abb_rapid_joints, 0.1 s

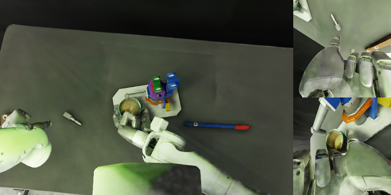R joints 27 -22 29 94 111 -6 17, 431 55 61, 95 13 -27, 12 -99 -4, 72, tips -60 -49 202, -60 -137 201, -29 -73 101, -9 -77 96, 10 -85 87. L joints 139 -40 -90 119 -7 -49 -32, 373 348 106, 14 -18 -97, 30 94 -13, 60, tips -52 61 199, -51 132 198, -23 80 98, -2 81 92, 15 86 84. Camera 175 2 1053, 28 0 -96, 0 -100 0
T_ROB_R: MoveAbsJ [27.1,-22.5,29.4,93.6,111.4,-6.1,17.3], vmax, fine, tool0;
T_ROB_R: g_MoveTo 71.6;
T_ROB_R: Set_thumb [-59.7,-49.2,201.9];
T_ROB_R: Set_index [-60.4,-136.5,201.0];
T_ROB_R: Set_middle [-29.1,-73.5,100.6];
T_ROB_R: Set_ring [-9.0,-76.7,96.0];
T_ROB_R: Set_little [10.5,-84.7,87.1];
T_ROB_L: MoveAbsJ [139.1,-40.2,-90.3,119.5,-7.0,-49.1,-31.7], vmax, fine, tool0;
T_ROB_L: g_MoveTo 60.0;
T_ROB_L: Set_thumb [-52.5,61.5,198.8];
T_ROB_L: Set_index [-51.3,132.4,198.0];
T_ROB_L: Set_middle [-23.2,80.2,98.0];
T_ROB_L: Set_ring [-2.2,81.1,92.5];
T_ROB_L: Set_little [14.9,85.8,84.0];

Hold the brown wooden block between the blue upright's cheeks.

T_ROB_R: MoveAbsJ [30.0,-18.7,27.8,89.0,110.1,-7.9,17.6], vmax, fine, tool0;
T_ROB_R: g_MoveTo 28.8;
T_ROB_R: Set_index [-60.3,-136.4,201.0];
T_ROB_R: Set_middle [-29.1,-73.3,100.8];
T_ROB_R: Set_ring [-9.0,-76.8,96.0];
T_ROB_L: MoveAbsJ [136.2,-39.2,-93.8,113.8,0.7,-47.4,-32.1], vmax, fine, tool0;
T_ROB_L: g_MoveTo 62.4;
T_ROB_L: Set_thumb [-52.2,62.0,198.7];
T_ROB_L: Set_index [-51.0,131.7,197.9];
T_ROB_L: Set_middle [-23.2,80.1,98.1];
